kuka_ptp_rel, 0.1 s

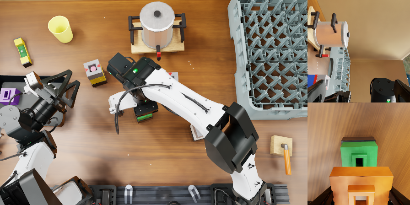R joints 48 121 104 -70 1 -60, 279 60 107, 2 2 -100, 96 29 3, 52. L joints 33 76 20 55 69 -88, 319 256 224, 78 -62 0, 0 1 100, 71. Camera 33 24 898, 30 0 -95, -1 -100 -1

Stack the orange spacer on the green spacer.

R: PTP_REL {A1 0.01, A2 0.15, A3 0.32, A4 -0.31, A5 0.06, A6 0.00}
R: GRIP(41.3)
L: GRIP(72.3)
